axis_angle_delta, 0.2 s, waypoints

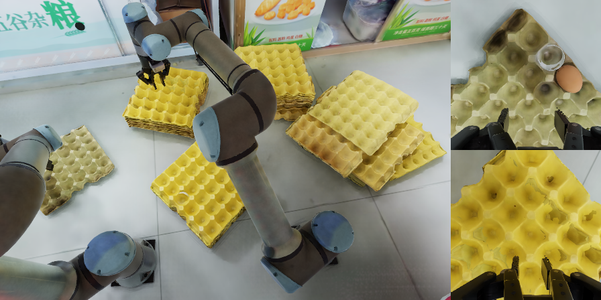R 650 208 160, -1 0 -100, -49 87 0, 32. L 337 627 110, 20 -4 -98, 16 99 0, 62. Camera -143 -6 962, 50 -3 -87, -9 -100 -1

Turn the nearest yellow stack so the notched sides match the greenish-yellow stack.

right position: 0.1 -0.1 3.5; rotation: 0.50 -0.87 -0.02 0.1; gripper: 6.2
left position: 0.0 0.0 0.0; gripper: 6.2
